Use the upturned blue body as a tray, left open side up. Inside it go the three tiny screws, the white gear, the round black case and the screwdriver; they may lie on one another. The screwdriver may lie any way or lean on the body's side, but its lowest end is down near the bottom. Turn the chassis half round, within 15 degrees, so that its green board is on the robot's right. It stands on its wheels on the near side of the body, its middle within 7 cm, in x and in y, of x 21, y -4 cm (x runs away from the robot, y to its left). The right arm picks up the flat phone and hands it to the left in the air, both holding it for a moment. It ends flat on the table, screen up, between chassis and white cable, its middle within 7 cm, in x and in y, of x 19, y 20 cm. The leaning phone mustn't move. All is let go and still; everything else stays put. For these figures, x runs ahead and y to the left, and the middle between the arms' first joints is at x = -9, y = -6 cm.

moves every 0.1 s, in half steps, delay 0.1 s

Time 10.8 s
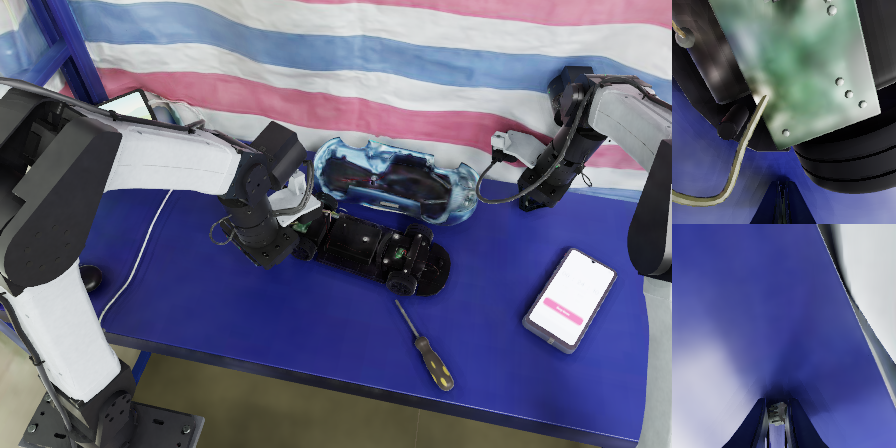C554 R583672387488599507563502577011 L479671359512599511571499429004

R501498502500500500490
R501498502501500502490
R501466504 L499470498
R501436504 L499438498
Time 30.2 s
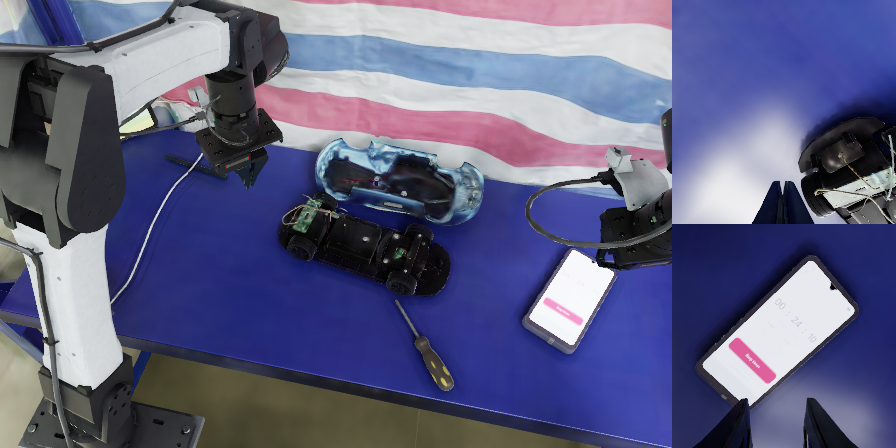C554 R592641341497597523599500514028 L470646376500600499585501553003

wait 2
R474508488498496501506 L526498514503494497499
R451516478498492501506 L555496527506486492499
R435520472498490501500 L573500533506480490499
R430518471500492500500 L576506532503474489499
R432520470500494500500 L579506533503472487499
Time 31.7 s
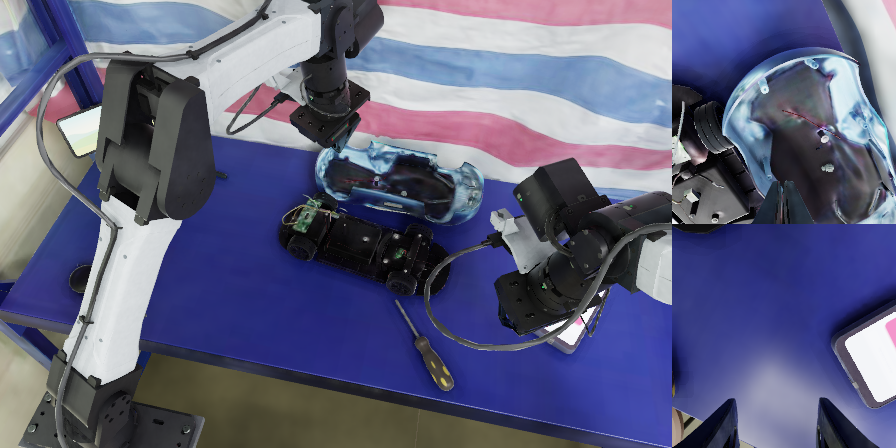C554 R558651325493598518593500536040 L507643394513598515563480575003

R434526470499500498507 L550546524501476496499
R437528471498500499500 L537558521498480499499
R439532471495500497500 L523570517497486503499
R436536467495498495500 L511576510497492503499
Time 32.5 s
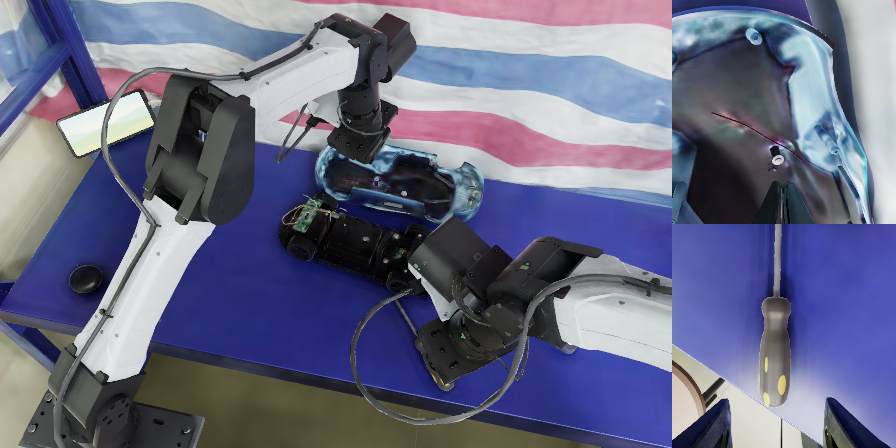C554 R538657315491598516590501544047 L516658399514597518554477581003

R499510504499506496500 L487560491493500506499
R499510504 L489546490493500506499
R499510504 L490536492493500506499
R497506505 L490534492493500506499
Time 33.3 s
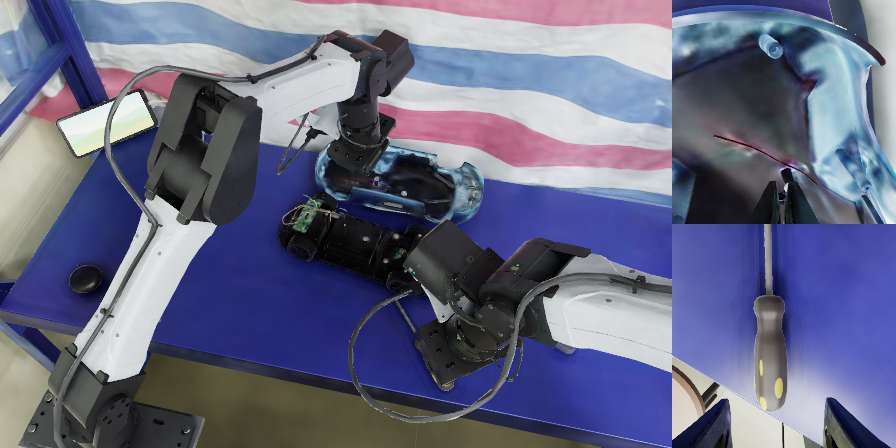C554 R539659315493599516591499542047 L516663398513598517554479581017

R497496503 L492520494
R497496503 L495512497
R497496503 L498504501
R497496503 L499470502503498497500
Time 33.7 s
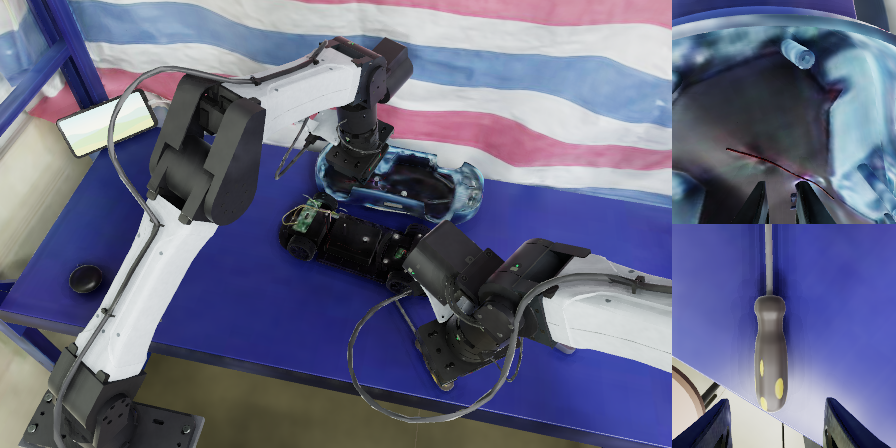C554 R539659315494599516591499542047 L515666397511598515555482582017

R497496503 L501440502507500494500
R497496503 L501412502509500494500
L503408505510498491500
L508378514517500485500
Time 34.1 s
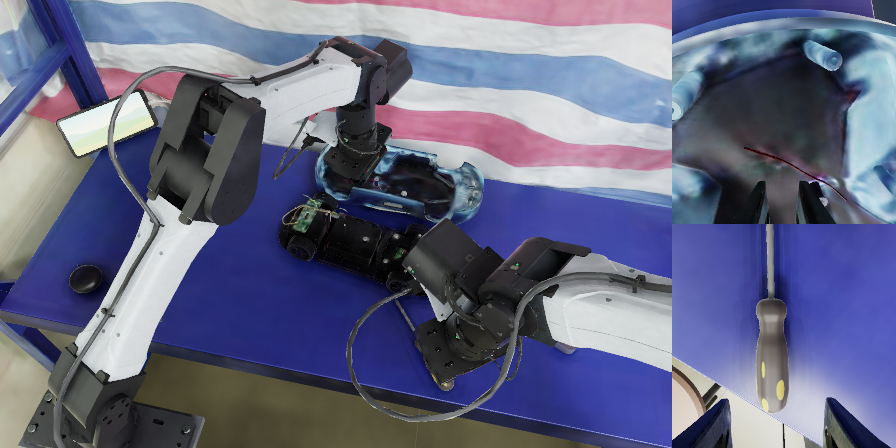C554 R538658316493598516591500542047 L514665395509599512555485582017

L506356515523500484500
L504334514524500481500
L506352515522500482500
L508382514521500484500
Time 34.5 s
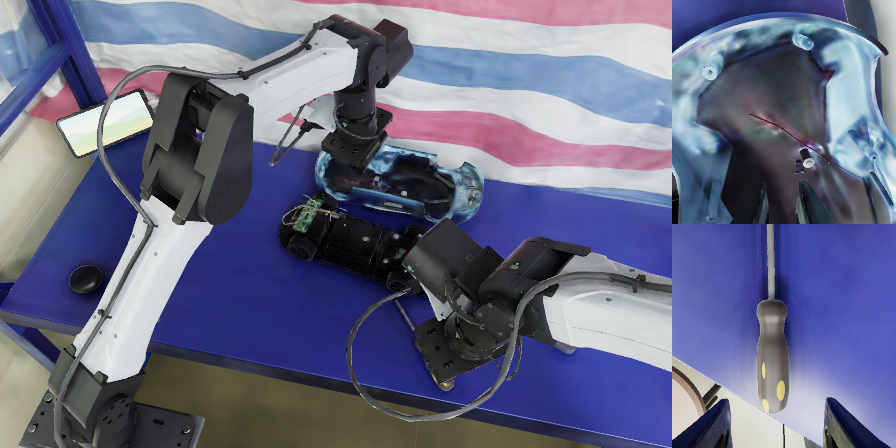C554 R538658316493598516591500542047 L513655395511598514555482582017

L479416497514506490506
L447428481511510495506
L426428470510512497500
L442426484511510495500
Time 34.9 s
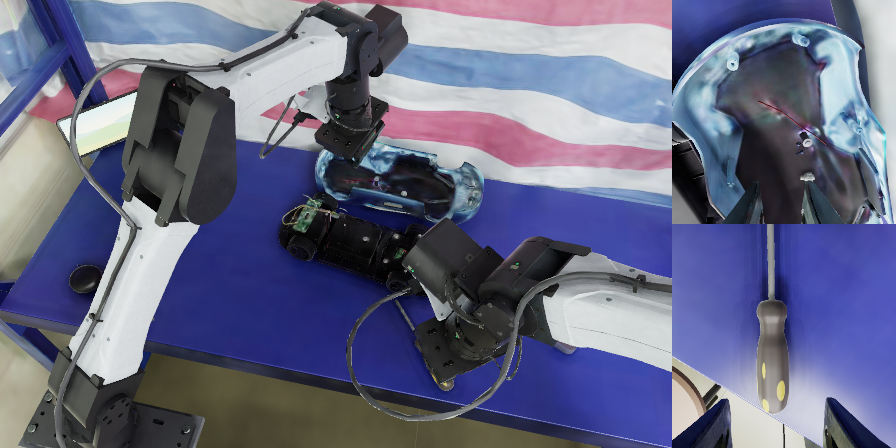C554 R538658316493598516591500542047 L510650393512598516557480580022

L442438484511512495506
L438456477508514498506
L423462466504516501500
L443454480507512496500
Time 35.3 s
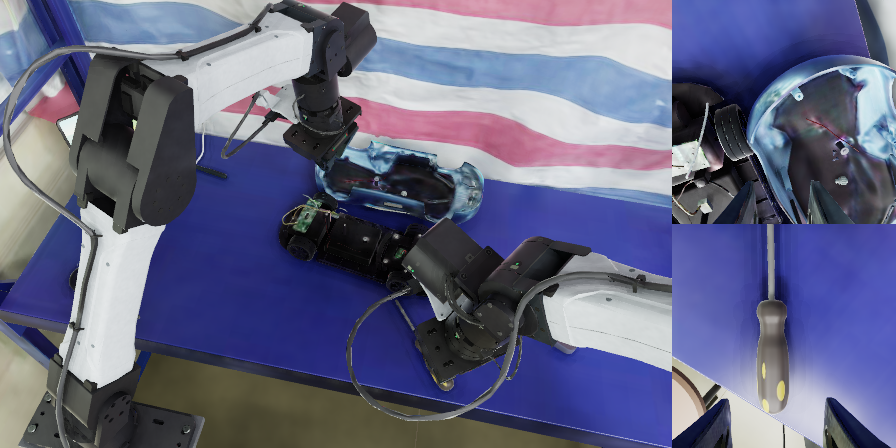C554 R538658316493598516591500542047 L497648387509599514561483577028

L443452480509514496506
L440456474509516496506
L425462466508516498500
L445460479509514496500
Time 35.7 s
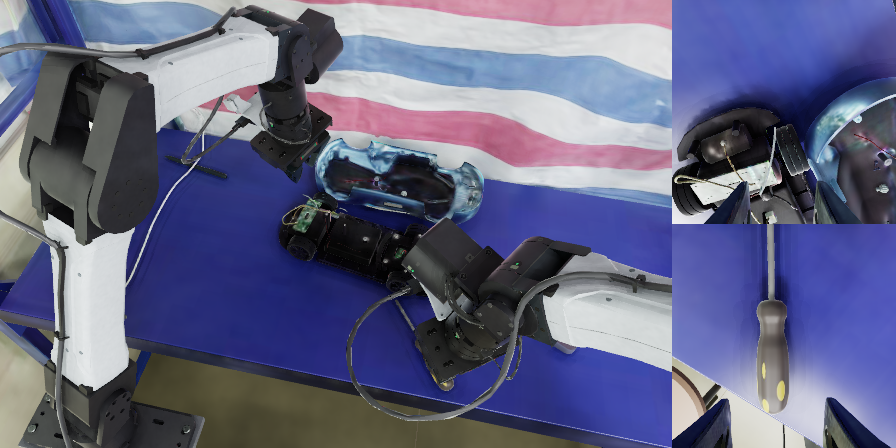C554 R538658316493598516591500542047 L486648382508599513565485574033

L445462479508514498506
L442466474508516498506
L425470468506516500500
L445464479510514497500
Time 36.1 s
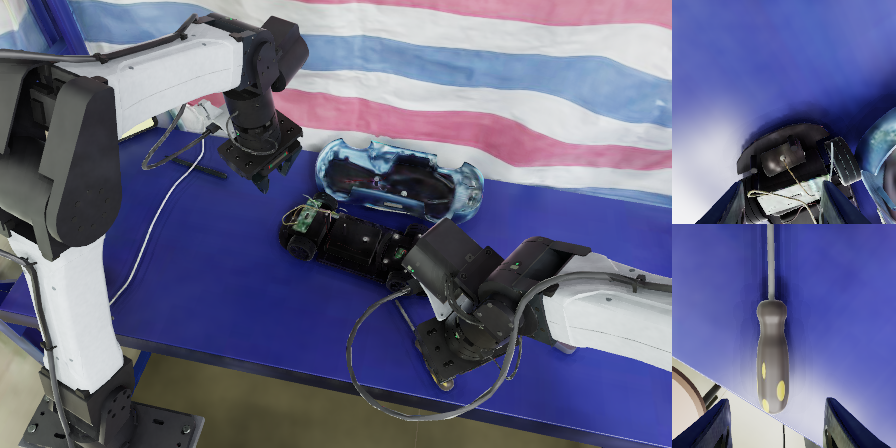C554 R538658316493598516591500542047 L475648377506599511570488571039

L447466479510516497506
L440474474508516500506
L425478468508516500500
L445474479510514499500
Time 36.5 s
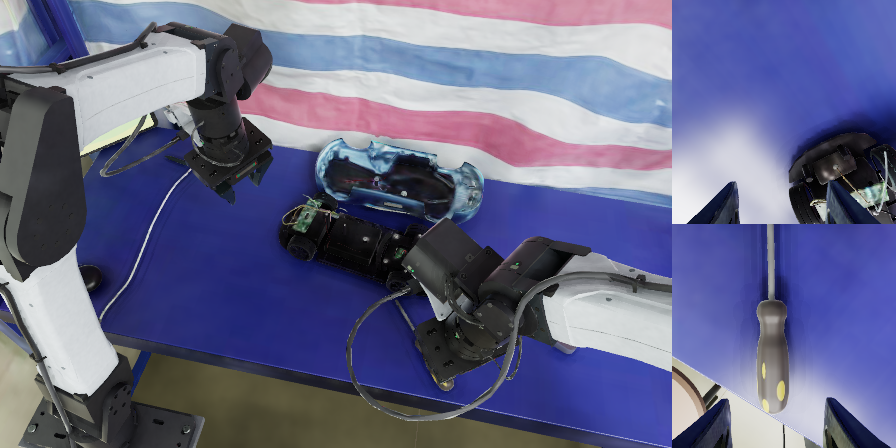C554 R538658316493598516591500542047 L467648373504599510573490568044

L447478479510516499506
L440486476509516502506
L424490468509516504500
L445484479511514501500
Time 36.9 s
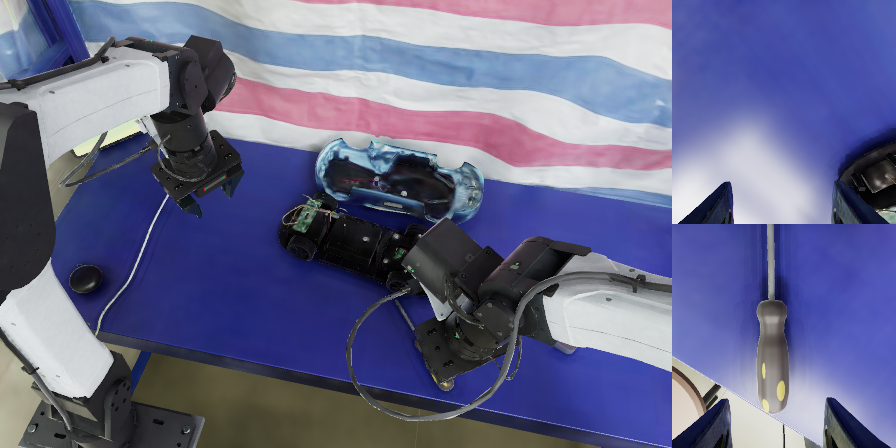C554 R538658316493598516591500542047 L455649367503600509577492564050

L445486479511516503506
L438492477509516504506
L422496471508516506500
L442490482510516506500
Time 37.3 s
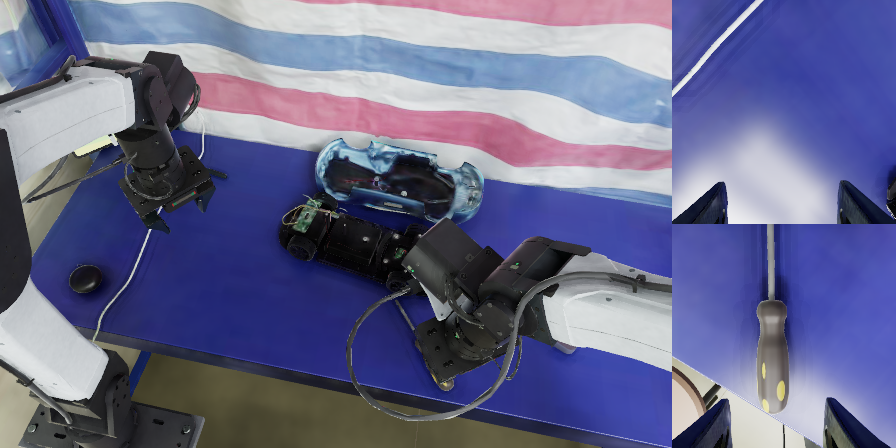C554 R538658316493598516591500542047 L445652362502600508580494560055

L444490482512518505506
L436494477512518505506
L424498468510518508500
L445494479510516506500
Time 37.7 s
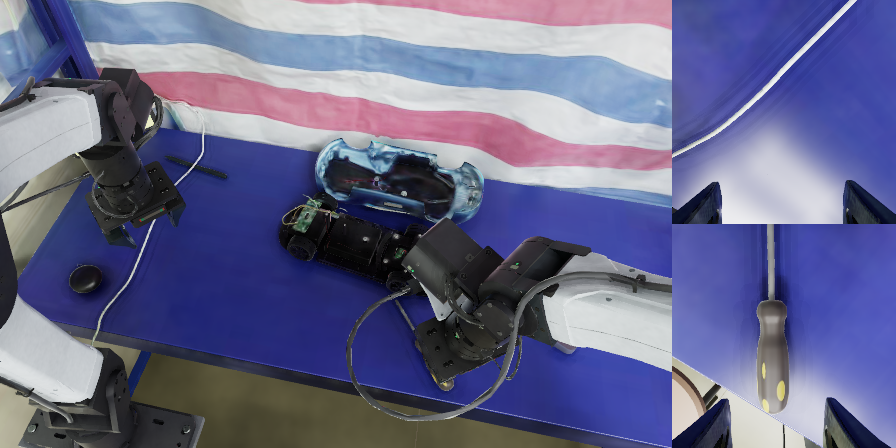C554 R538658316493598516591500542047 L434654357500600509583495556061

L444494482510518508506
L437498479510518508506
L426500472509518510500
L445496479508518508500
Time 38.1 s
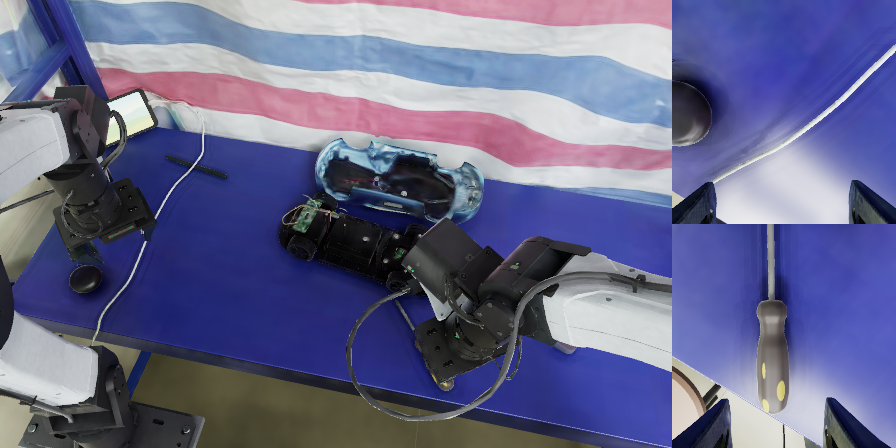C554 R538658316493598516591500542047 L424656353498600509585497552066

L452494484508518508506
L457492486510516508506
L458492488510514508500
L464490491510512506500
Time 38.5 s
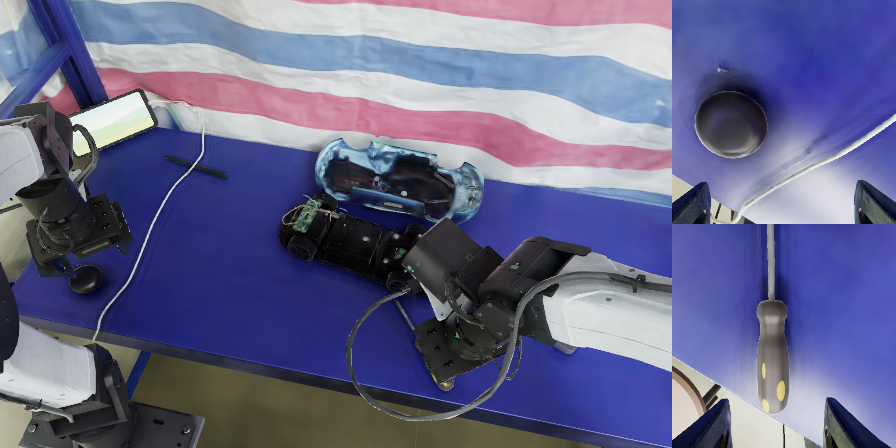C554 R538658316493598516591500542047 L417658349497599510588498547072

L471490493510512506500
L476488496509510504500
L479488497509508504500
L481488499509508504500
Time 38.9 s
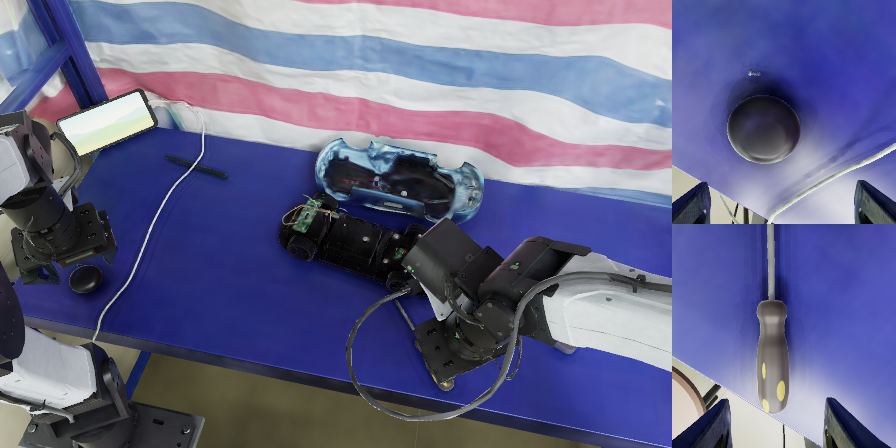C554 R538658316493598516591500542047 L413659347496599510589499545072

L483488498509506504500
L483486498509506504500
L486486502509504504500
L491484504511504503500
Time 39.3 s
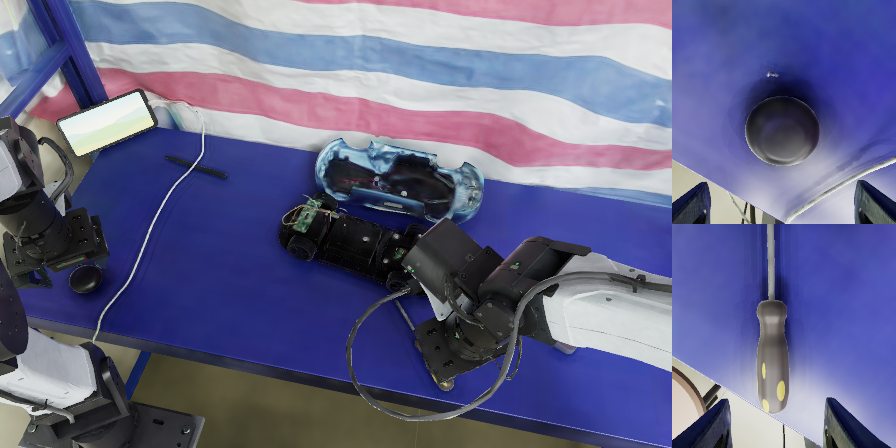C554 R538658316493598516591500542047 L411660346495599510590500543072

L495484505511504503500
L495482505509502502500
L496482507509502502500
L496482507509500502500
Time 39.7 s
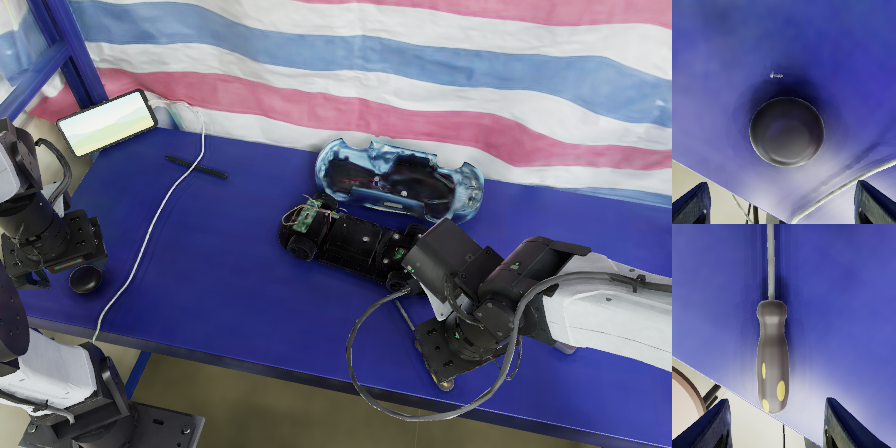C554 R538658316493598516591500542047 L410660346495599511591500542072

L498484507509500502500
L498488507506500500500
L499494504
L501498504
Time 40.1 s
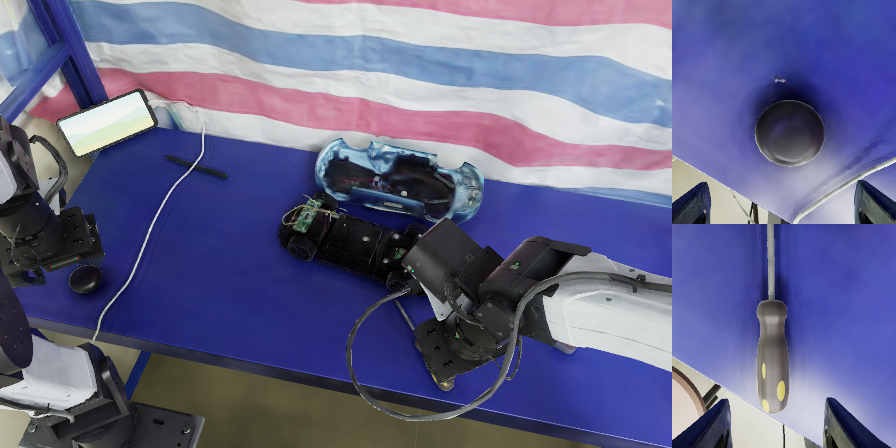C554 R538658316493598516591500542047 L410658346494599513591500542072

L501498504
L501498504
L501498504
hold
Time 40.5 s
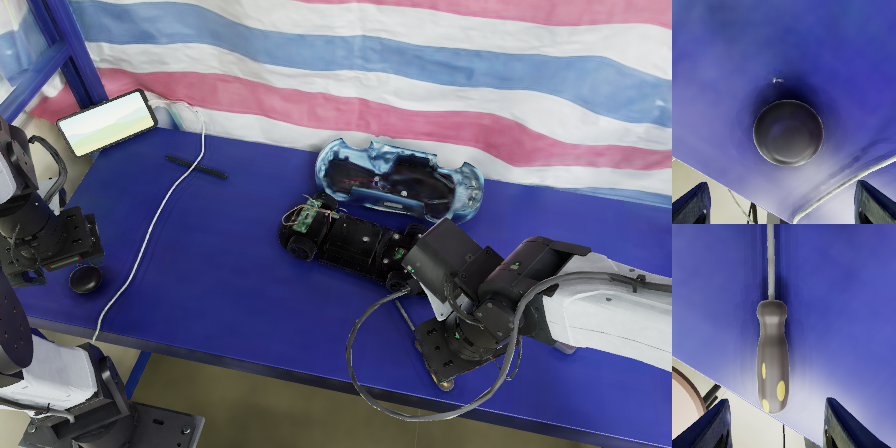C554 R538658316493598516591500542047 L410658346494599514591499542072

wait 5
R497516505 L496524518
R492532508 L494550533
R495534505 L499554519493500498500
R500542500497502497500 L510562491486500495500
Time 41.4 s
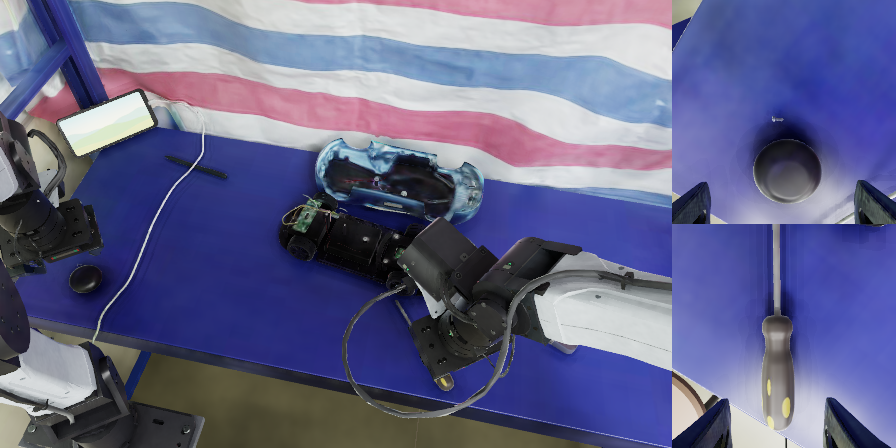C554 R536661318492598518591500542047 L407661353492598519591499542072

R502552499497504497500 L514560482489500497500
R509562494495504495500 L515558478489500497500
R516564483494504493500 L516554473486500495500
R518554483494504493500 L514540476486500495500
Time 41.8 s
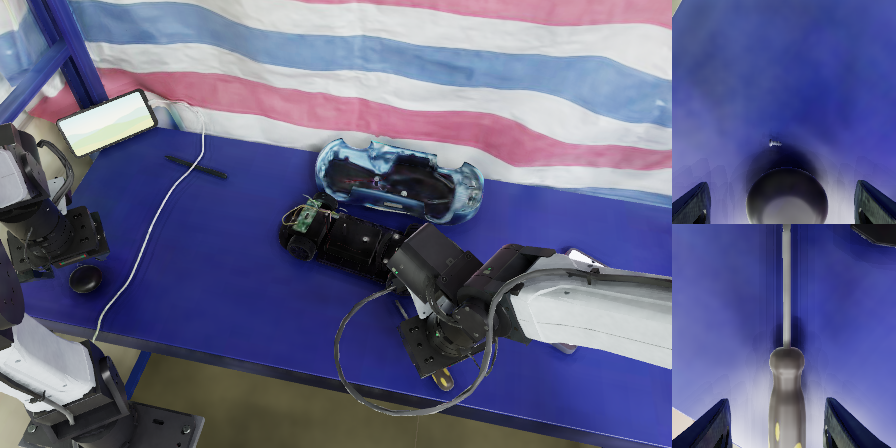C554 R534667320491598519591501542047 L407667353492598519591499542072

R518546483494504493500 L513532478489500497500
R518534483495502495500 L513526478489500497500
R518524483497502495500 L513526478489500497500
R519518485497502495500 L513526478489500497500
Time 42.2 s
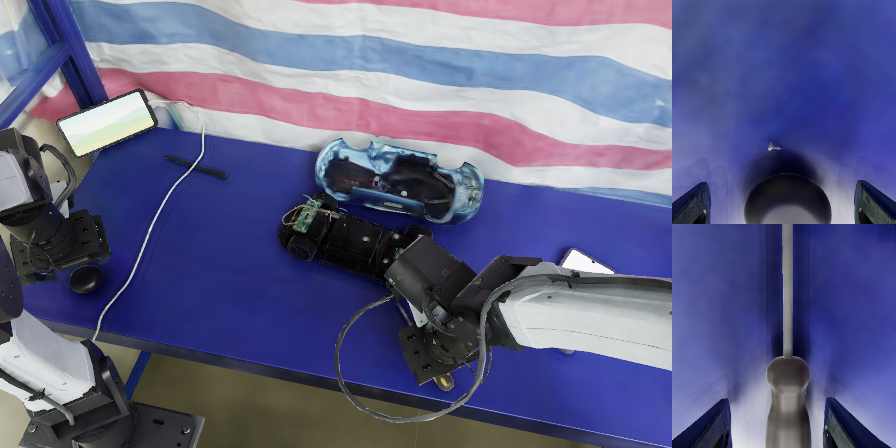C554 R534670320491598518591501541047 L407667353492598519591499542072

R517516485497502495500 L513526478489500497500
R517516485497502495460 L510520481491500498500
R517516485497502495460 L506510490
R514514490497502497476 L503504495
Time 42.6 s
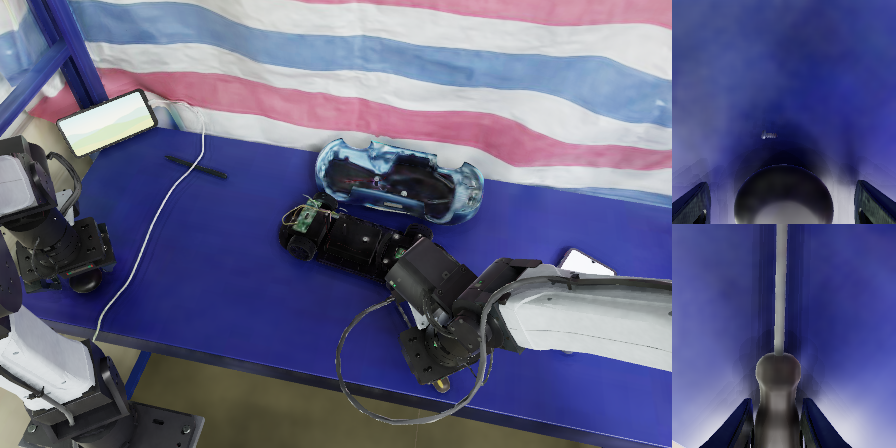C554 R535671319492598517591500541022 L409670351494599515591499542072

R514512490497502497479
R514512490497502497479
R512512491497502497479
R512482491
R514452490
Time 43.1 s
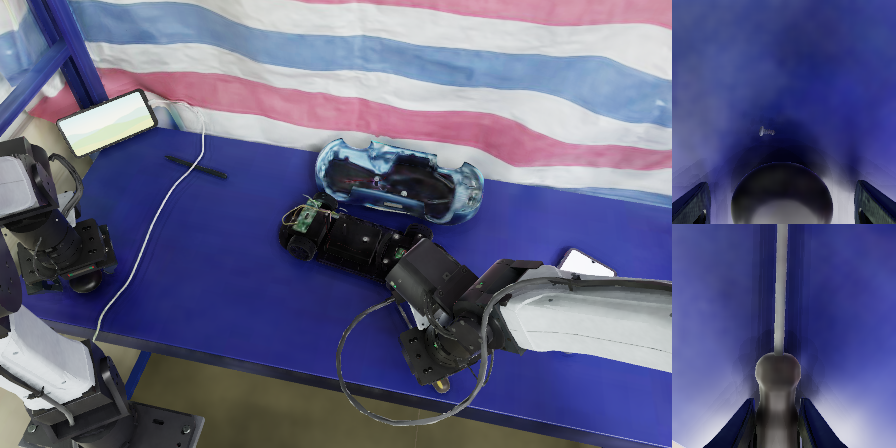C554 R535671319492598518591500541022 L409670351494599515591499542072

R509446494
R489420513508502506490
R479402524511502510490
R477396524511502512490
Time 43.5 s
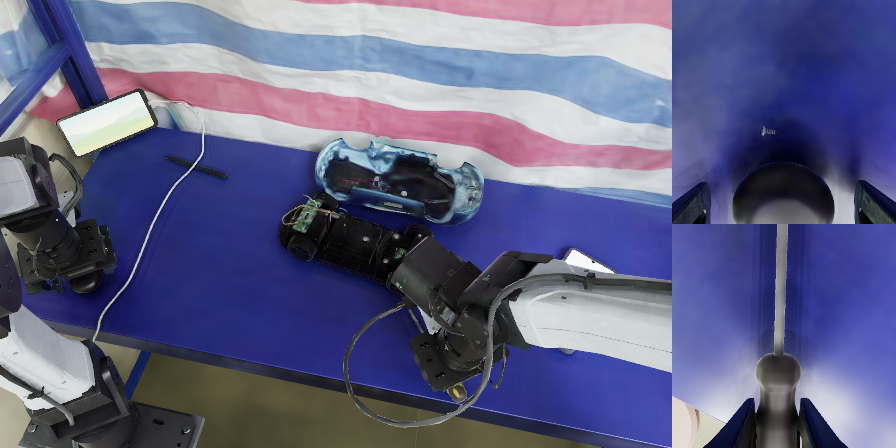C554 R539665315498599511591497541022 L409670351494599514591500542072

R477420524513502511490
R483430521511502510490
R489436515508502506490
R488432516510500508490
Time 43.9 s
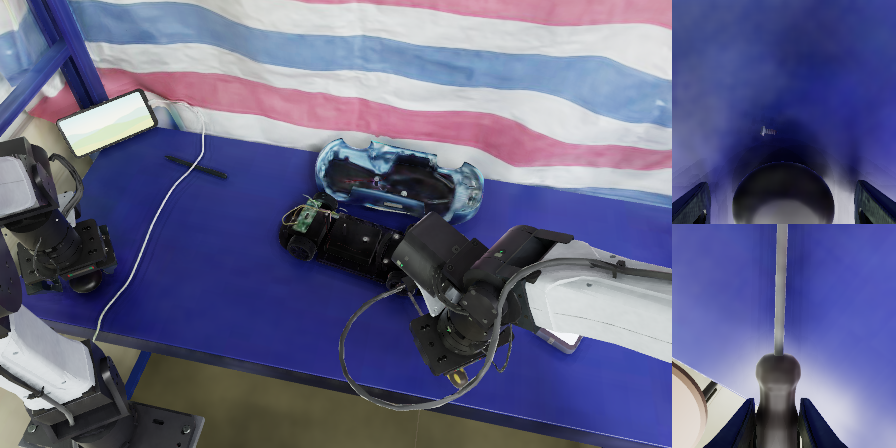C554 R538658316497599512591498541022 L409670351494599514591500542072

R484434519511500510490
R488438518511500510490
R488444516510500508490
R489446513510500508490
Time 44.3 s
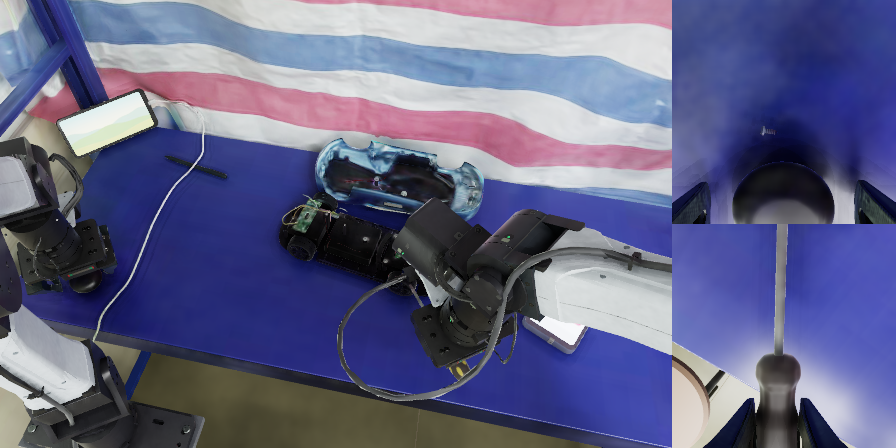C554 R538652316497599512591498541022 L409670351494599514591500542072

R489446515510500508490
R489446515510502508490
R489450515510502508490
R489456513510500508490
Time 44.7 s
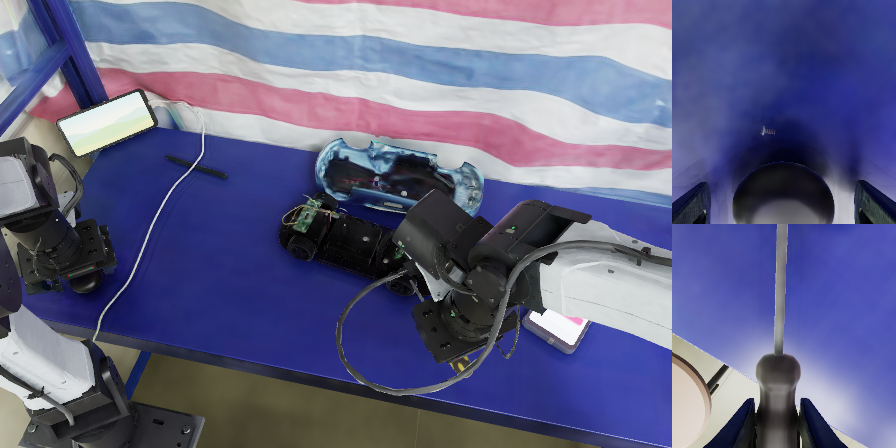C554 R537650317497599512591498541022 L409670351494599514591500542072

R491462513510500508490
R493462512508500508490
R493464512508500508490
R493464512510500508490
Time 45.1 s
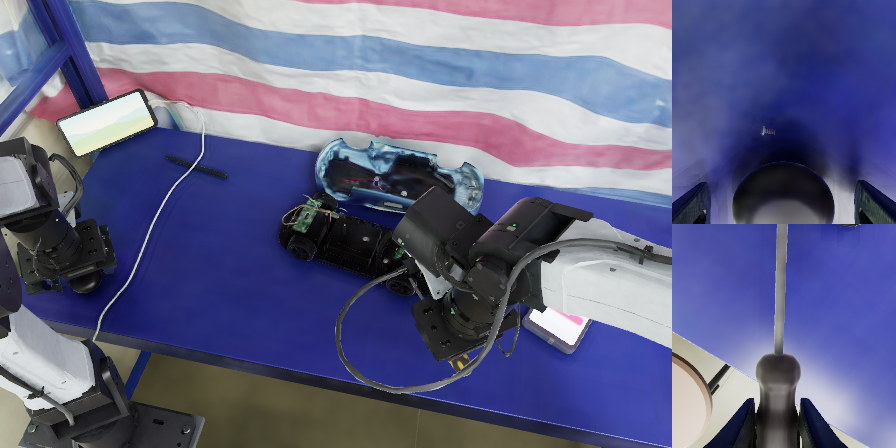C554 R537649317496599513591498541022 L409670351494599514591500542072

R493470512508500506490
R498482507
R501494504
hold
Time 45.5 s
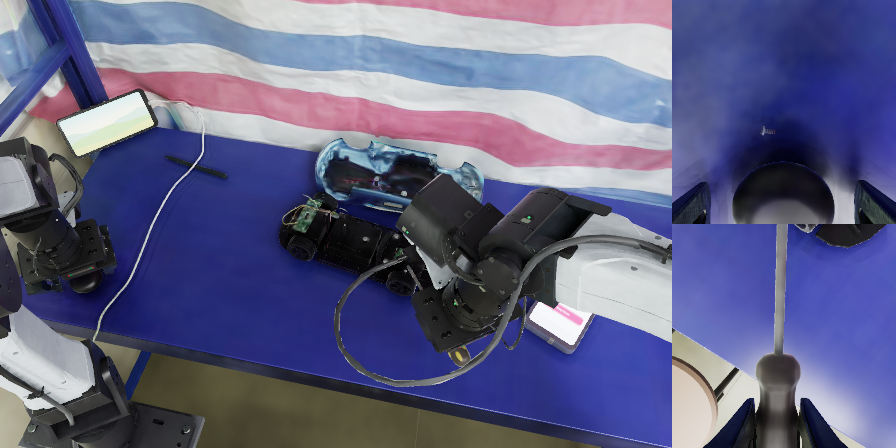C554 R536645318493598516591500541022 L409670351494599514591500542072

hold
R500500531504490499490 L500500500500500500460
R499500560508480498490 L500500500500500500460
R499502585508472498490 L500500500500500500460
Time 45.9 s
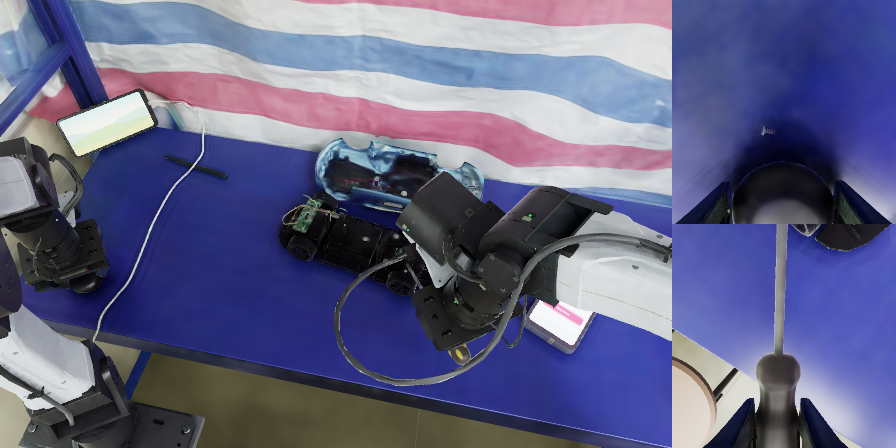C554 R536643321492598518590500543022 L409670351494599514591500542046

R499512591507468496490 L500500500500500500460
R499516589505464497490 L498500501500500500460
R494516588506460498490 L500500500500500500460
R492516589504460499490
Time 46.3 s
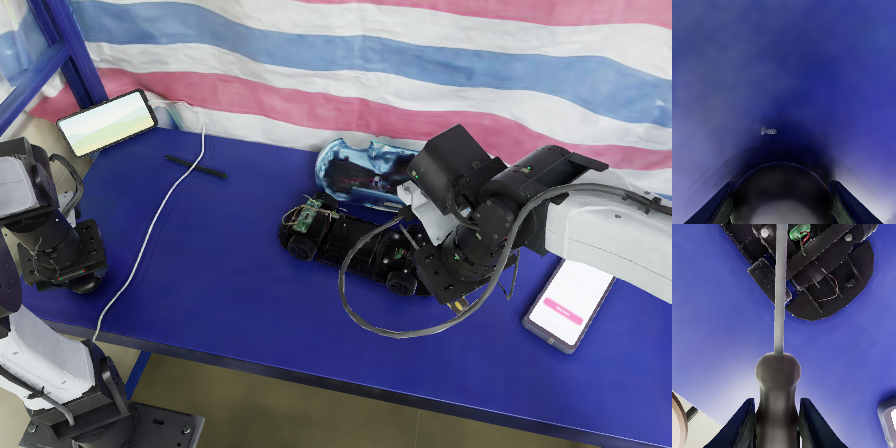C554 R536643335491597523585495553022 L409671351494599514591500542046

R491516585504458499490
R489518585502458501490
R489518585503458503490 L500478500
R487518586503458505490 L500458500
